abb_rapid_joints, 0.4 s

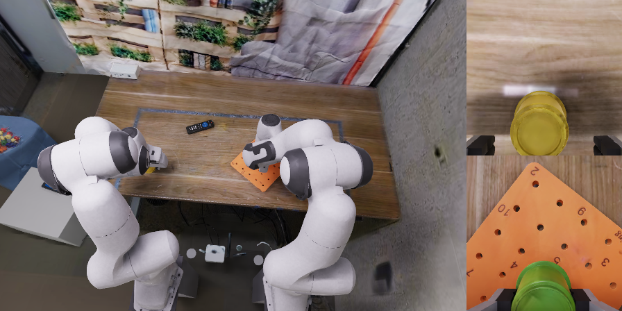R joints -2 25 13 -132 -13 155 -24, 504 -136 73, -2 0 -100, 100 0 -2, 40. L joints 24 23 -6 -145 8 167 56, 429 378 40, 0 -1 -100, 0 -100 1, 78. Camera -104 -27 1222, 47 2 -88, 7 -100 2
T_ROB_R: MoveAbsJ [-1.6,24.6,13.1,-132.4,-12.5,154.7,-23.5], vmax, fine, tool0;
T_ROB_R: g_MoveTo 40.3;
T_ROB_L: MoveAbsJ [23.8,22.6,-5.5,-145.0,7.8,166.8,56.2], vmax, fine, tool0;
T_ROB_L: g_MoveTo 78.0;

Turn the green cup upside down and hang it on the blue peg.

T_ROB_R: MoveAbsJ [-1.1,25.8,12.6,-132.3,-13.2,156.7,-22.8], vmax, fine, tool0;
T_ROB_R: g_MoveTo 33.0;
T_ROB_L: MoveAbsJ [23.3,25.4,-4.8,-143.1,8.1,168.1,56.1], vmax, fine, tool0;
